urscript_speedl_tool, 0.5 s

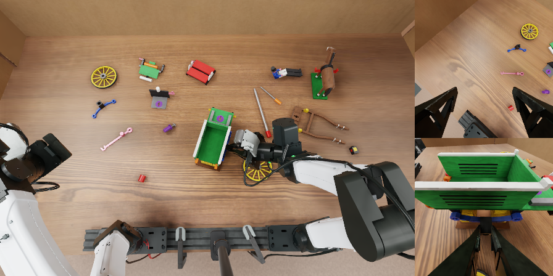R 79 728 212, -82 52 24, 29 0 96, 18. L -403 560 137, -35 85 39, 74 0 67, 92. Camera 791, 0 95 32, 100 0 0

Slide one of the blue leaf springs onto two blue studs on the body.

speedl(in_tool([0.001, -0.001, 0.001, 0.01, 0.00, 0.00]), a=5) # right
rq_move(123) # right
speedl(in_tool([0.000, 0.000, 0.000, 0.00, 0.00, 0.00]), a=5) # left
rq_move(0) # left
